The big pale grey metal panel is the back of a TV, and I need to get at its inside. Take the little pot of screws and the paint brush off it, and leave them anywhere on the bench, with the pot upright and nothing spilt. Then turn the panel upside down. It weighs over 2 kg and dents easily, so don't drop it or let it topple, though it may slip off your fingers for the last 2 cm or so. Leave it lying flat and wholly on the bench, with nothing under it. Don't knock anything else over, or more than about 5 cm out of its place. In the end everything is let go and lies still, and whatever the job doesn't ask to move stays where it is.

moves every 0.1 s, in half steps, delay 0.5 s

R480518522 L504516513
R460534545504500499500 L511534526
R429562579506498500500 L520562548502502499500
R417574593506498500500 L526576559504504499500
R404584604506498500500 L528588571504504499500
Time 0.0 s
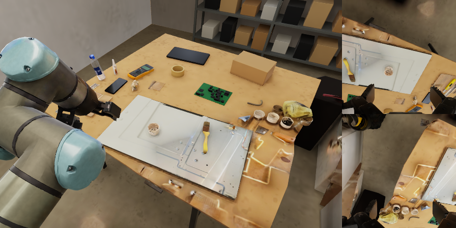C544 R628619327509589544402500520088 L449616366507588547402498518088

R404584604506498498500 L529592573504504499500
R402584605508498499500 L529594573
R403584607506498500500 L531594572504504499500
R403584607508498499500 L531594572
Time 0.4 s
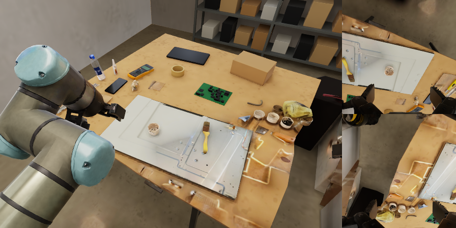C544 R617628339509588547402500519088 L452625373508587548402498520088

R405584606506498498500 L531596572504504499500
R404586604508498497500 L531596572502504499500
R405584606506498500500 L529594573504506499500
R403582607508498499500 L529594575
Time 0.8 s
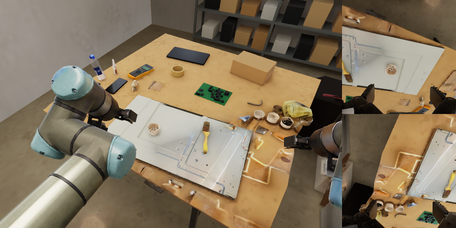C544 R602641356510586551402500518088 L457639385510586550402499521088

R404582608506498500500 L529594573503504497500
R403584607508498497500 L531596572
R406582608508498499500 L529592573504504499500
R405584606508498499500 L529592573
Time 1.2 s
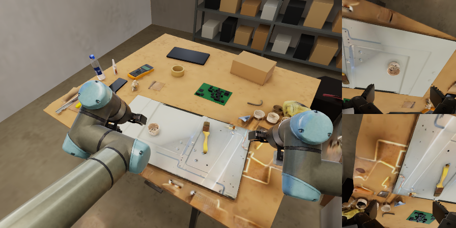C544 R585656375510583555401500517088 L463656398512585552403499524088

R406582608506498500500 L526592571504504499500
R415588605506498498500 L524582564
R426590605508498497500 L519574555
R451590593 L517566549
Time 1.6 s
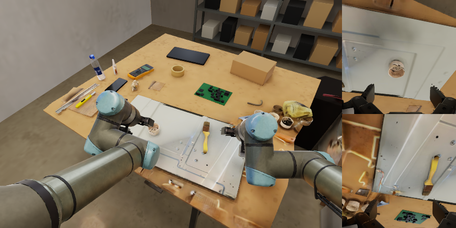C544 R567672395509580559401500516088 L468674411514584553403500526088

R469582584 L513566546
R491570566 L511556539
R498564558 L509546533
R502538531 L506526517
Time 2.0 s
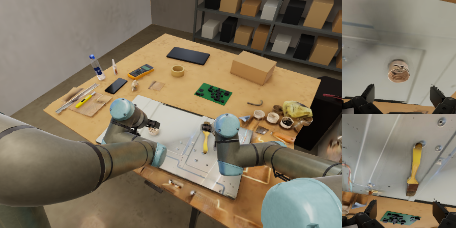C544 R551687414509578562401500514088 L473690423516583554404500528088

R501516515 L503512509
hold
hold
R501510510 L502514506
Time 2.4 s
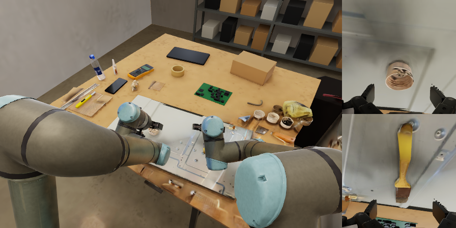C544 R545703429509576564401500514088 L476702432516583554404500528088

R502524518 L504526513
R504536524 L506536519
R506540523 L506536519
R505536521 L506536517
R504534520 L505534515
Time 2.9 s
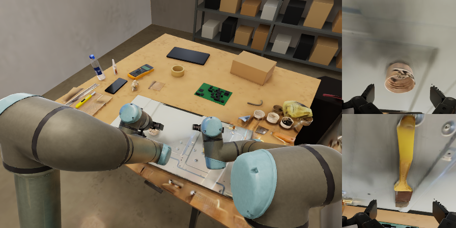C544 R546705431509577564401500514088 L476703433516583554404500528088

R503522514500498500460 L503520509502500499460
R503514508500498500460 L502510506502500499460
R503506503500500500460 L501502502500500500460
R503504501500500500460 L500504500498502501460
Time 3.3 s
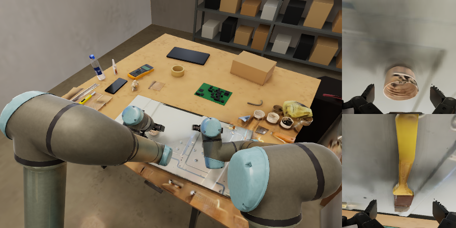C544 R546711435509576564401500514088 L477709436516583554404500528088

R503502501498500501460 L500502500500502500460
R502504499498500501460 L500500500500500500460
R502504499498502501465 L498500501500500500460
R502504499500502500465
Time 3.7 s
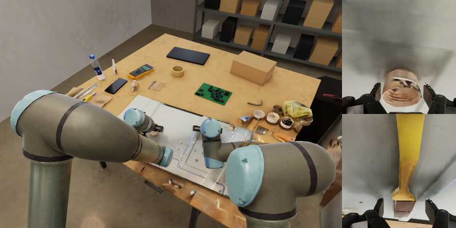C544 R546714437509576564401500513061 L478713437516582554404500528065

R502504499500500500465
hold
R499504498
R502504499
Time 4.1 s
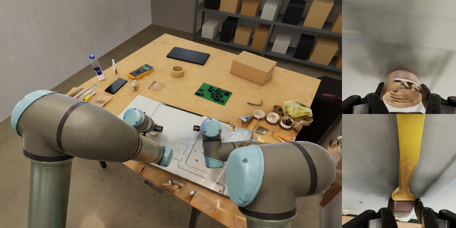C544 R546714438508577564401500513036 L478713437516582554404500529059

R502504499
hold
hold
hold
